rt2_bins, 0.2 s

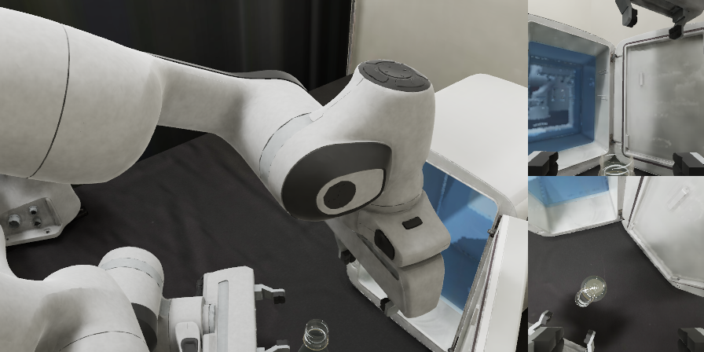R 333 -340 311, 2 0 -100, -1 -100 0, 78. L 265 -244 154, 91 -41 6, -41 -91 -1, 78. Camera -1 -727 858, 35 71 -62, 90 -44 0

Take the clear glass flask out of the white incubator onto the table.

0 128 128 128 128 128 128 0 128 128 128 129 128 128 1
